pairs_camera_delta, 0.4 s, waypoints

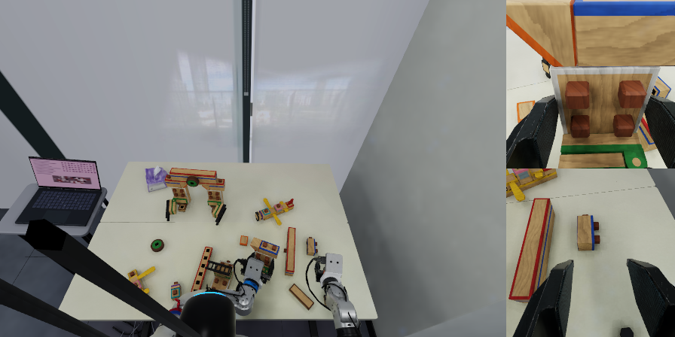R 249 335 857, 9 -22 97, 99 11 -6, 41. L 36 315 862, 38 -51 77, 92 27 -28, 63. Camera 1000, 2 -68 -73

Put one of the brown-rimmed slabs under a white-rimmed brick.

R: position x=+0 y=-1 z=+0 rotation rx=+0.2 ry=+0.2 rz=+0.1 grip=-1 | L: position x=+18 y=+19 z=+4 rotation rx=+1.9 ry=+1.3 rz=+1.9 grip=-41
